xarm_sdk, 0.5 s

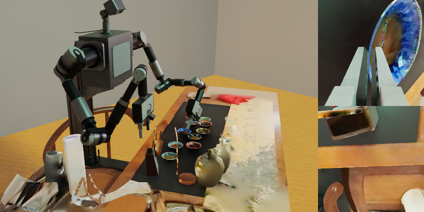R 400 -413 226, 2 2 -100, 2 -100 -2, 82. L 465 123 34, -12 -67 -73, -14 -72 68, 2. Camera 958 -1737 876, -32 88 -34, 94 35 0
right.set_servo_cartesian([400.4, -413.0, 226.1, -179.1, -1.4, 0.9])
right.set_gripper_position(847)
left.set_servo_cartesian([465.4, 122.6, 34.2, 136.8, -0.3, -10.7])
left.set_gripper_position(20)

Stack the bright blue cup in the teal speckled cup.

right.set_servo_cartesian([400.5, -413.0, 225.9, -179.1, -1.4, 0.9])
left.set_servo_cartesian([462.7, 122.7, 75.5, 136.9, -0.1, -10.9])
left.set_gripper_position(0)
